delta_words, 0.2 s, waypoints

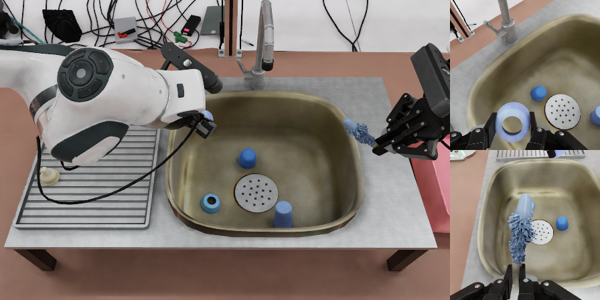R 281 556 385, -57 82 0, 0 0 100, 12. L -51 602 488, 35 81 47, 74 7 -67, 44. Camera 873, 0 83 56, 100 0 0

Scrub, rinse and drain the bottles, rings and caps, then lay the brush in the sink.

R right 0 close 12 L left 100 down 9 near 24 tipnear 8 cw 2 tipleft 8 close 40
